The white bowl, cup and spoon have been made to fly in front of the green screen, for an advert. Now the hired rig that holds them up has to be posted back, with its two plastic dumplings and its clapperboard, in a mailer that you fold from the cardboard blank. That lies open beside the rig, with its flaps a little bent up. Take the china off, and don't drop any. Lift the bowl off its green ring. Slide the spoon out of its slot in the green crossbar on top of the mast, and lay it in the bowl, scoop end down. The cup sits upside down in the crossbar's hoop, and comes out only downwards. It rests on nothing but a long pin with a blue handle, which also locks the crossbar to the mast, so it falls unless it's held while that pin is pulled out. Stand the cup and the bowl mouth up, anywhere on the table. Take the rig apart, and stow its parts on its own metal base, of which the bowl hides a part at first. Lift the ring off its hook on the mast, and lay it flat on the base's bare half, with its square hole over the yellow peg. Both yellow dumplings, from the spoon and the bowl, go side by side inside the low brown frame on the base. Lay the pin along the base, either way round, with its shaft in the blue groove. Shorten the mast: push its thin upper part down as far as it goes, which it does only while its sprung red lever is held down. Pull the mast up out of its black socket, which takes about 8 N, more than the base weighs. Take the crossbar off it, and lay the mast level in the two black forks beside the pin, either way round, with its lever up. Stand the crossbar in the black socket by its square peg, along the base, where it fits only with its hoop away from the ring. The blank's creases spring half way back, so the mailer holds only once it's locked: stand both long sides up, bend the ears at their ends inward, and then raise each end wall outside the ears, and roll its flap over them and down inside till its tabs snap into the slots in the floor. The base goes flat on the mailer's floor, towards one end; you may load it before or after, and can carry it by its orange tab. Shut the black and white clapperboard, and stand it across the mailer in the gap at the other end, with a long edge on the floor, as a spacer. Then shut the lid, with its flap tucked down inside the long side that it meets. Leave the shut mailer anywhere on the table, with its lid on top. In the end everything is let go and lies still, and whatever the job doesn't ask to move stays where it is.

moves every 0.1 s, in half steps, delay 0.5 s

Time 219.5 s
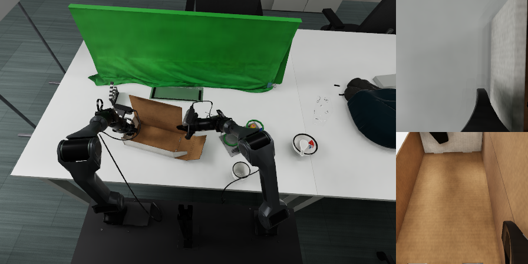C558 R485717388417551523527501596003 L426723383508595530596500472044

R515500513 L501518490
R515500513 L501514490
R515500513 L501508492
R515500513 L501508492
R515500513 L501508490
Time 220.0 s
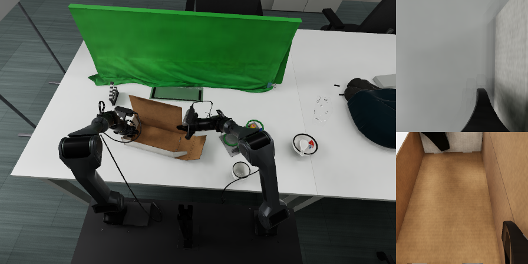C558 R485717388417551523527501596003 L426727383508595530596500472044

R515500513 L501506490
R515500513 L501506492
R515500513 L502504496
R515500513
R515500513
R515500513
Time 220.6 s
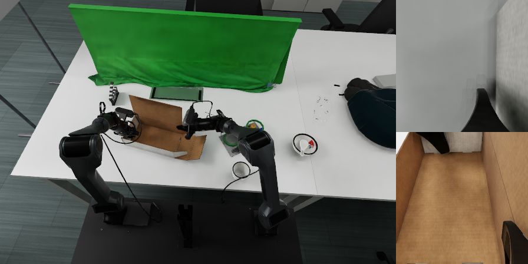C558 R485717387417551523527501596003 L426729383508595529596500472044

R515500513 L500500500500498500460
R515500513 L500500500500498500460
R515500513 L500500500500498500471
R513500511 L502500500500500500490
R511500509 L504500498500502500493
R511500509 L502500500500502500493
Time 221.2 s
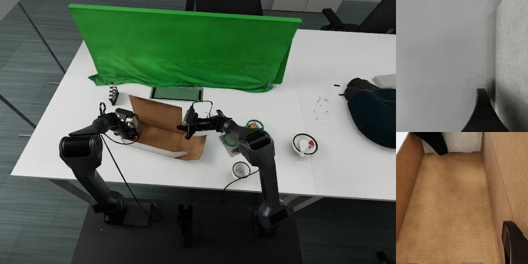C558 R485717387417551523527501596003 L426729382508595529596500471029

R511500509 L502500500500502500493
R511500509
R511500509
R511500509
R511500509
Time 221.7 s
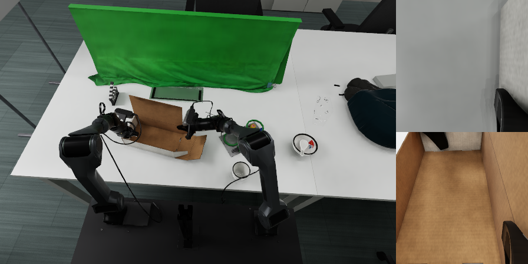C558 R486717388417551522527501596003 L426729382508595529596500473008

R511500509
R511500509
R511500509
R511500509
R509500509500504500523
R509500509500504500523
R507494512500504500515
R495474512502504506500
R489470509505502508500
R488470507504500506500
R490472507504500506500
R516462497
R543452487
R545462485
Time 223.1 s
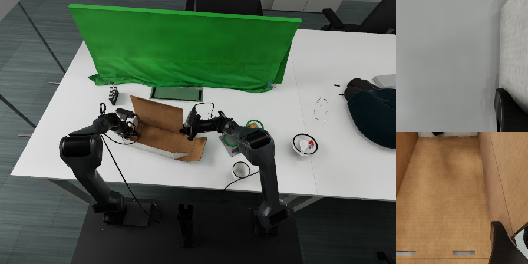C558 R489722388420555523529501596024 L427729382509595529595500470008

R557468484498500500500
R563470482498502498500
R556466504502512502500
R542464527504522506500
R526466552505534508500
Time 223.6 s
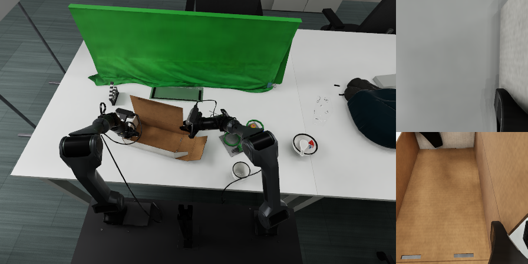C558 R492714388418551525530500596025 L427729382509595529596500472008

R521468569507542508500
R523470577507546508500
R523466577507548508500
R525466570505546508476
R529468564503546508476
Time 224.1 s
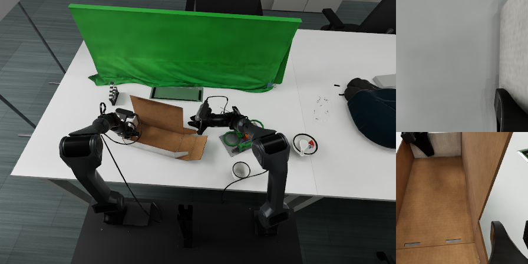C558 R501705392420548535539499592025 L427729382509595529596500472008

R532474558499546508490
R536478552495548508500
R537484542491546509500
R538488533486546507500
R538496523482542507500
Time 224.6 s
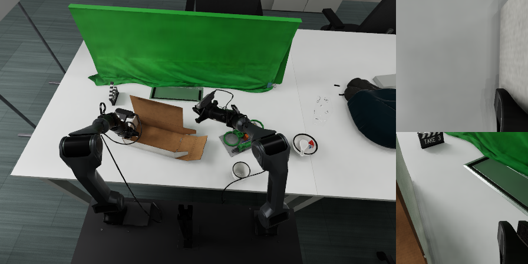C558 R507700407434543561568500573000 L427729382509595529596500472008

R537502515480542507500
R532508506477538510500
R528514496473538512500
R519520487469536512500
R514522477467532512500
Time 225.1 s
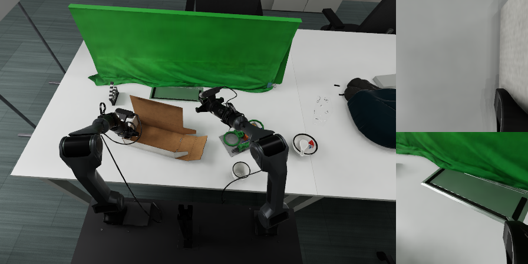C558 R515697416455545577588509546000 L427729382509595529596500472008

R506526468463528513500
R499528460461524513500
R489528451461518513500
R482528443459516513500
R471526436459512515500
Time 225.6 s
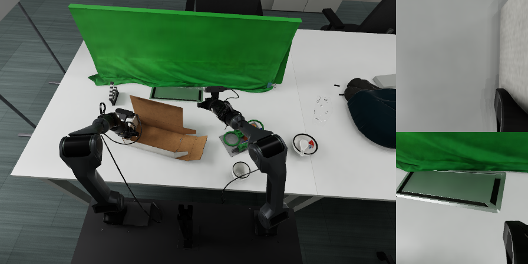C558 R521701416473558577596522517000 L427729382509595529596500472008

R465524430457508515500
R457518425457504517500
R452514421455500517500
R448508419457498519500
R449506423461496517500
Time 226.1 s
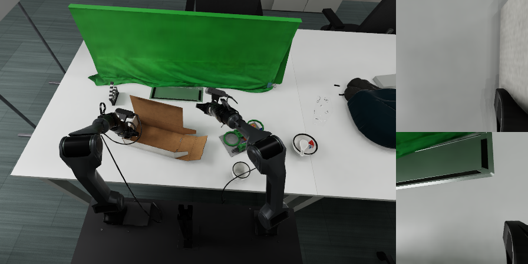C558 R519707406477575561594534493000 L427729382509595529596500472008

R462502444473494512500
R472516466484494507500
R479530479490494505500
R483536487494496502500
R489546493
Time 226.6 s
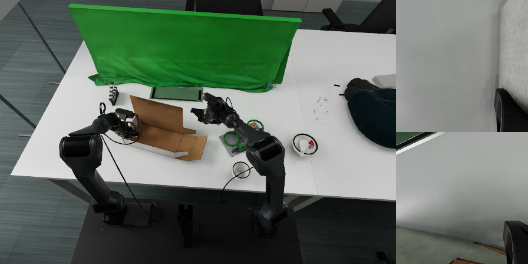C558 R510710391468587537588542478000 L427729382509595529596500472008

R494548496
R496546496
R496542496
R496540498
R498540498
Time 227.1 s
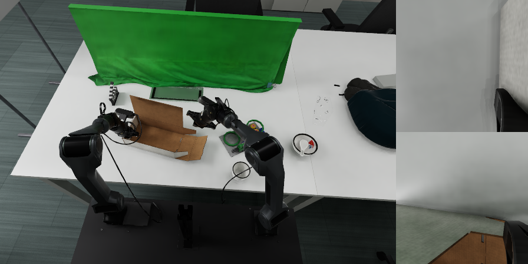C558 R506712387462588530586545476000 L427729382509595529596500472008

R498540496
R498536496
R500528496
R500524494
R500522494
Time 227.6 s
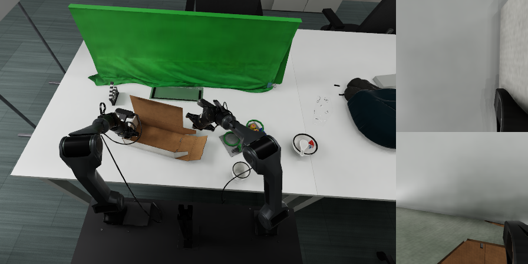C558 R505716388462588530586545476000 L427729382509595529596500472008

R502522494
R502522494
R502518496
R500512496
R500506498
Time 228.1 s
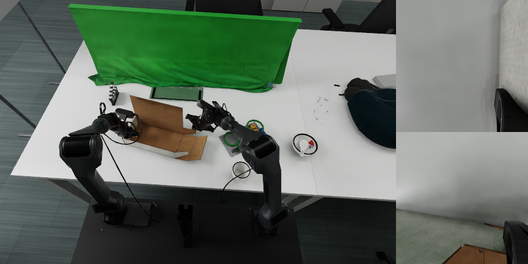C558 R505718388462588530586545476000 L427729382509595529596500472008

hold
hold
hold
hold
hold
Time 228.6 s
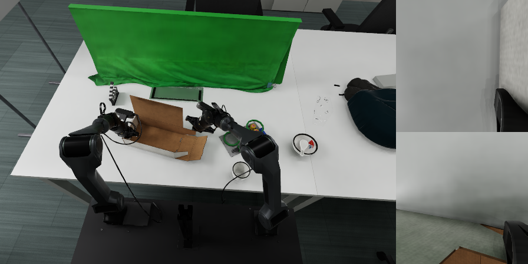C558 R505720387463588529587544477000 L427729382509595529596500472008

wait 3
R489500483
R480500465
R471500454
R467490452
R461486457
R457484459
R455484461
R455484461
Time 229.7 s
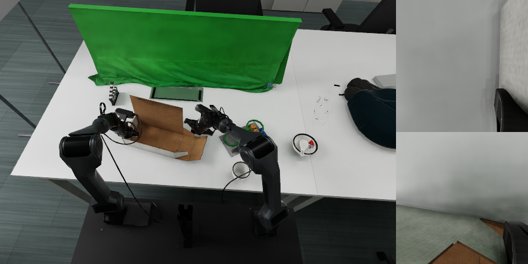C558 R502723382464589528587543477000 L427729382509595529596500472008

R470482476
R485482489
R496482498
R500482504
R516452495
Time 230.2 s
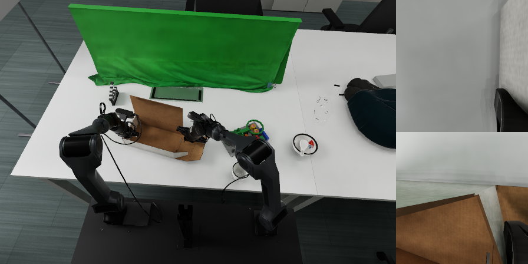C558 R494723373464589528588542477000 L427729382509595529596500471008

R529420484
R525426456
R519452432
R512482441
R501496432496500498500
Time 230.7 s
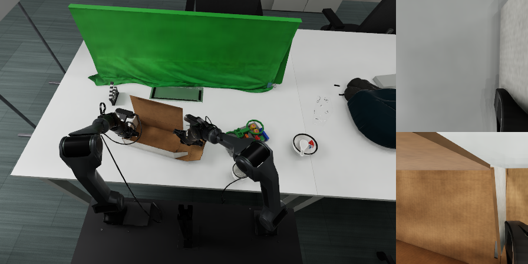C558 R492722371464589528588543477000 L427729382509595529596500471008

R495496428
R495494434
R492504438
R492514440
R493540462
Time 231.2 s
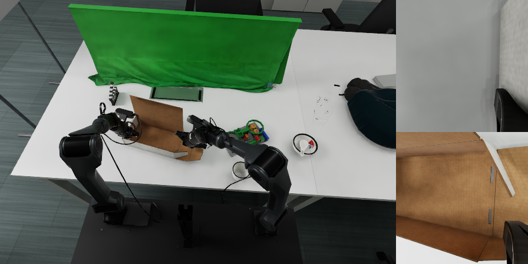C558 R495712360464589528587543477000 L427729382509595529596500471008

R493558484
R494542498
R498528502
R499510520
R501504538
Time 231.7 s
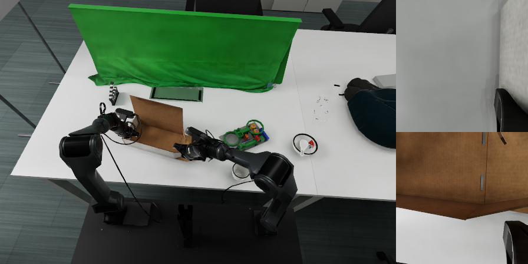C558 R494716346464589528588542477000 L427729382509595529596500471008

R498502552
R498498558
R496500552
R493500547
R493500541
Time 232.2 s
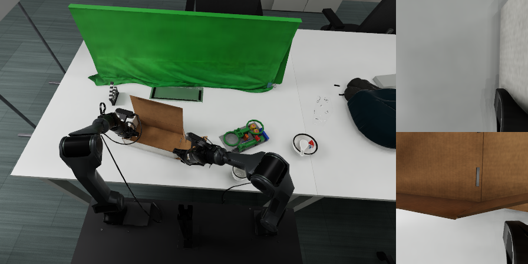C558 R493721348463588529587543478000 L427729382509595529596500471008

R498500528
R498498524
R498498522
R496498524
R498498524
